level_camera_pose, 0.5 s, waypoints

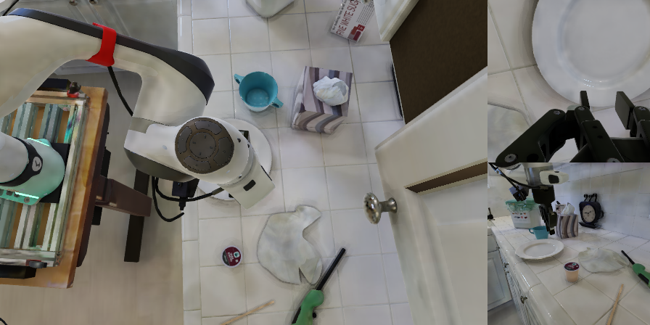R 2 720 161, 15 98 15, 11 -16 98, 35. Camera 824, 0 97 23, 100 0 0
R501680290515598515511484598035

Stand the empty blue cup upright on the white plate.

R506685330505597524521475595035
